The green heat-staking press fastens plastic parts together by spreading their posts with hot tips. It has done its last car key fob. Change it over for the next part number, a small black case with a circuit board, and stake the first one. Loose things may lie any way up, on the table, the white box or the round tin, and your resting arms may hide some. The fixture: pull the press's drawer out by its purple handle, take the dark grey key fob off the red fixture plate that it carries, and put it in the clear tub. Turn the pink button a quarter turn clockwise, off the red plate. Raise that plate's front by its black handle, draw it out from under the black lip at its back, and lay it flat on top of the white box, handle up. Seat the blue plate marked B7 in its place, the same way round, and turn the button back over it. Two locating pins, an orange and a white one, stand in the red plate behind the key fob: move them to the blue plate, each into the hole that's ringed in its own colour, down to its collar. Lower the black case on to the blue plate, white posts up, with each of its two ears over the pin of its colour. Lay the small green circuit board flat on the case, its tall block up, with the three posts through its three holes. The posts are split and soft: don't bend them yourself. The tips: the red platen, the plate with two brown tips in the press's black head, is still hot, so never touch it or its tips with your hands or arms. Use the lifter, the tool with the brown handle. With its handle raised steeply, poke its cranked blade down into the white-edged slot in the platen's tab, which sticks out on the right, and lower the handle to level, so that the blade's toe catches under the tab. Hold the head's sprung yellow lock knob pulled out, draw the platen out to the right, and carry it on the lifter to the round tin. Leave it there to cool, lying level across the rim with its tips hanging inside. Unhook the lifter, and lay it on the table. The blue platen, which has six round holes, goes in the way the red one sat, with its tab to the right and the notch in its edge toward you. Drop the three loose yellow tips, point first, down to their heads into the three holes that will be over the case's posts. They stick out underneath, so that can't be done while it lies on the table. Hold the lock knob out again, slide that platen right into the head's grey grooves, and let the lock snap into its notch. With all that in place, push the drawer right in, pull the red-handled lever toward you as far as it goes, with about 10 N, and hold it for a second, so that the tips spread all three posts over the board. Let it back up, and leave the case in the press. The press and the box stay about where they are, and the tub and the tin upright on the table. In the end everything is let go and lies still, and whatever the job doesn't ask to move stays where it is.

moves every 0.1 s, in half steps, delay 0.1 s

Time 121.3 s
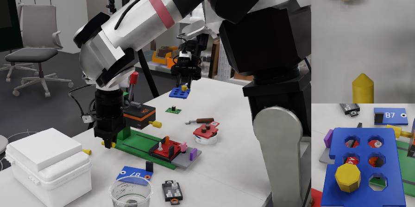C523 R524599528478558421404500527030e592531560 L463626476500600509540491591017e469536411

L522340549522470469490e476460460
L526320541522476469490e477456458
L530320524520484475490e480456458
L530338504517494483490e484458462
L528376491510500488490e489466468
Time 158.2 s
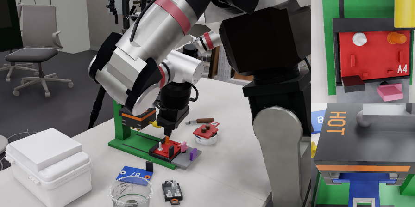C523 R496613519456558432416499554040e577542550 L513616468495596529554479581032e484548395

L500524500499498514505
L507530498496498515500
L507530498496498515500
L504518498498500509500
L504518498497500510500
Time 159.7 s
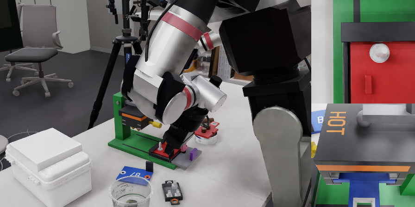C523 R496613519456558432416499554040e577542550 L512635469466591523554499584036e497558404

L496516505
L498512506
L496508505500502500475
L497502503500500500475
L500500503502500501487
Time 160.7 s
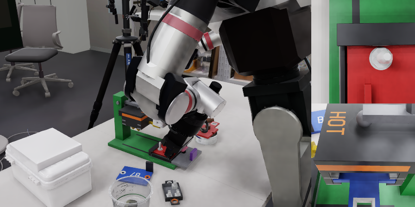C523 R496613519456558432416499554040e577542550 L511637470467592522555500584024e497559406

L496488505490500484490
L495490503491498485490
L499492502493500489490
L501494498497500495490
L505496497
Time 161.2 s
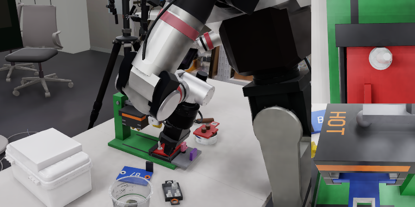C523 R496613519456558432416499554040e577542550 L511635470477596515555500584024e494557407

L507498495
L507490495
L507478495
L505450497
L505428497
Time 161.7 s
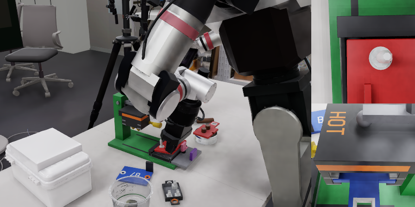C523 R496613519456558432416499554040e577542550 L513630469477596514554501584024e493557407

L502454501
L500488503
L498498499
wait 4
L487502482500498497490e499496473
L459504436e497480415
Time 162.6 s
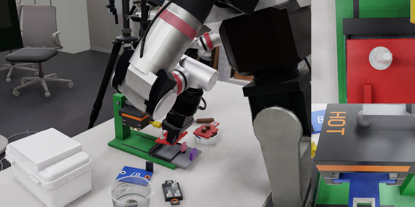C523 R496613519456558432416499554040e577542550 L512624468478596515554499584024e491554402

L441502401501498498490e496462374
L451496414502500501490e502462396
L480496461e502480453
L501500493
hold
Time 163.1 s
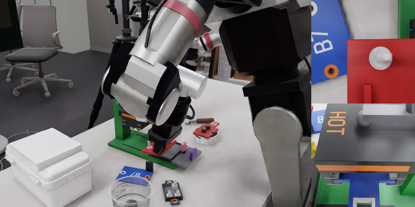C523 R496613519456558432416499554040e577542550 L502623453478596515554499584024e490548386

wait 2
L479490501499492502490e490494502
L423460500496472505490e465478508
L364420503497452510490e437458514
L348390506502446514490e428446516
L374386506504454514490e437446514
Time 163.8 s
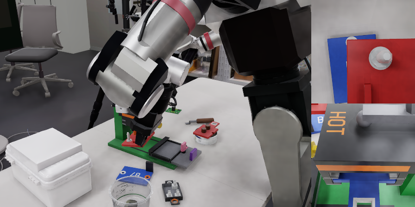C523 R496613519456558432416499554040e577542550 L480609452470595505526503597024e482543387

L422418504504470508490e460462509
L469464503502488504490e483484505
L494492501
hold
hold
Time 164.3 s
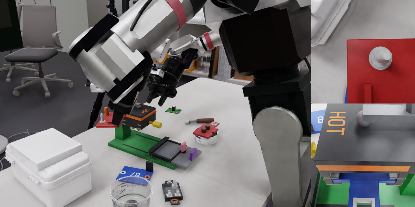C523 R496613519456558432416499554040e577542550 L471599453466594502513502599024e476537389

hold
L486500502502498501490e501500498
L453504501502490504490e503502497
L413510494501478508490e508506496
L383514480501468508490e511510496
L368516460502462507490e512510492
L370516442501460506490e513510490
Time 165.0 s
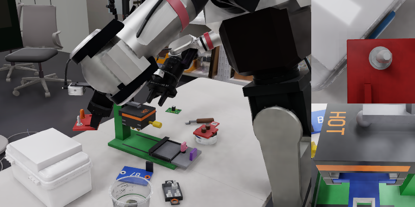C523 R496613519456558432416499554040e577542550 L447601449460592496492501600024e477539388

L389516431499462504490e513510493
L416512435500468503490e511508493
L451508455502480501490e508504493
L481504482500494500490e503502497
L497502497
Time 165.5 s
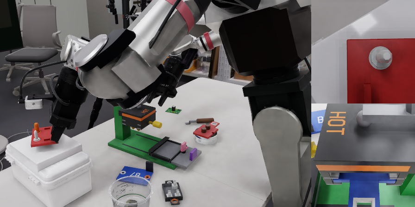C523 R496613519456558432416499554040e577542550 L428604437460591487470500595024e479540386

hold
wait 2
L498512499
L500524500
L503526500
L503518500
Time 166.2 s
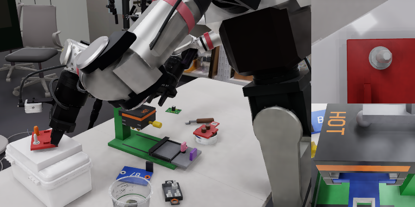C523 R496613519456558432416499554040e577542550 L428607437460591487470500595024e480541387

L501512498
L501508498498500499514
L501504498498500499510
L500502500500500500505
hold
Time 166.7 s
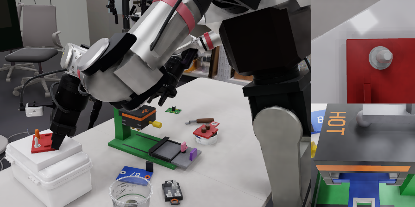C523 R496613519456558432416499554040e577542550 L428609437460591487470501595033e480542387

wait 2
L504492501
L509482502
L519454505
L529432508
L517456508
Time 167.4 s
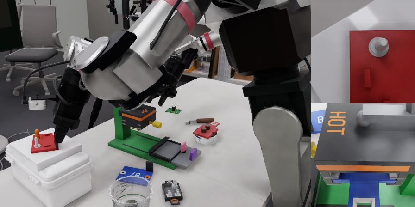C523 R496613519456558432416499554040e577542550 L433600438460591486470501595033e480541387

L502488501
hold
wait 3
L532518505497510495500e510510498
L616558522493536484500e538532492
L718590539491564472500e572552484
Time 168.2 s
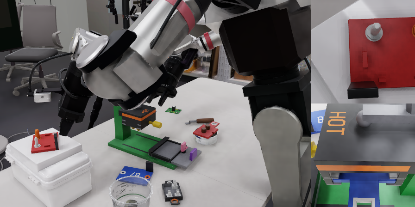C523 R496613519456558432416499554040e577542550 L443604441463592489482504598033e484543385

L777582546500574464500e593556477
L765544541510564465500e593544477
L681512527512540476500e564526485
L575500512505516491500e527510496
L513500503
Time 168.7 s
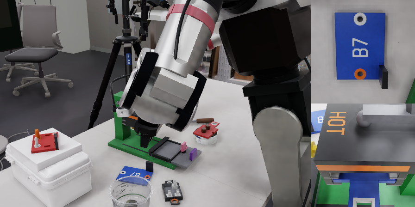C523 R496613519456558432416499554040e577542550 L494615449483598505528500596033e500552381

hold
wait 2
L501510506500500500495
L501522508500500500495
L502528510
L502528510
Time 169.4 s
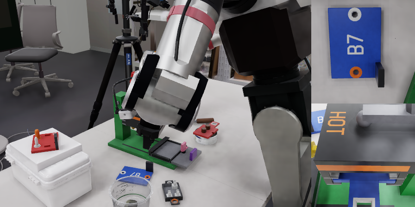C523 R496613519456558432416499554040e577542550 L494618450483598505528500596028e501553382

L501526511
L500526510
L501522508
L502522507500500500494
L502524510500500500494
